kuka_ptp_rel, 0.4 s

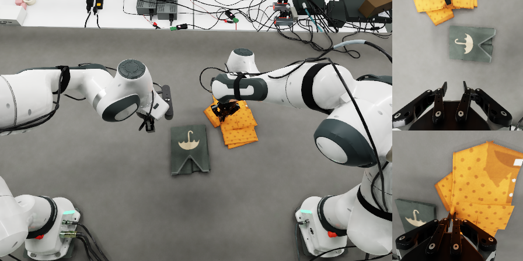R joints 51 31 -15 -113 28 130 6, 417 -146 51, -27 10 -96, 18 -97 -15, 10. L joints -50 2 2 -136 1 138 32, 340 156 165, 0 0 -100, -99 -17 0, 50. Camera -49 4 1023, 39 -3 -92, -1 -100 3

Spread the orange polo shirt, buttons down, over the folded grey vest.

R: PTP_REL {A1 0.19, A2 0.03, A3 -0.29, A4 0.03, A5 0.22, A6 -0.07, A7 -0.20}
R: GRIP(0.0)
L: GRIP(49.4)
